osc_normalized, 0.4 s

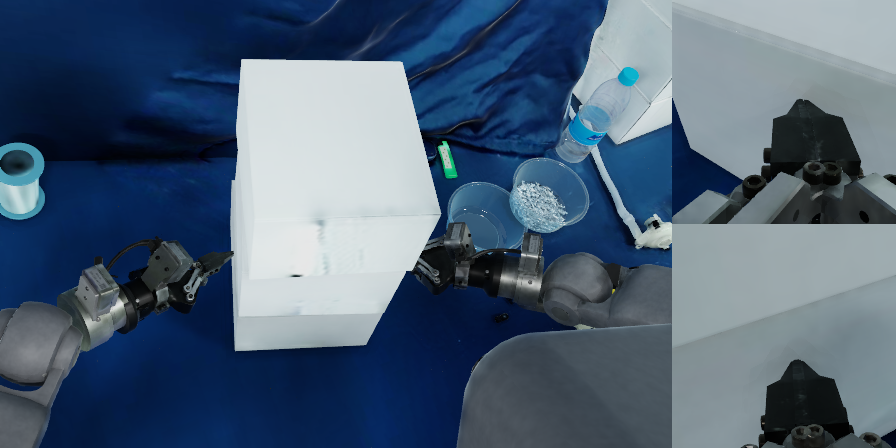R 460 -62 100, 35 89 -28, 93 -37 -1, 0. L 458 151 103, 54 -79 -29, -82 -57 0, 0. Camera 2 201 982, 49 -20 -85, -10 -98 18

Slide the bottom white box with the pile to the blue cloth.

[0.451, 0.047, 0.000, -0.005, 0.001, -0.081, 1.00, 0.377, 0.040, 0.005, -0.008, -0.004, 0.071, 1.00]
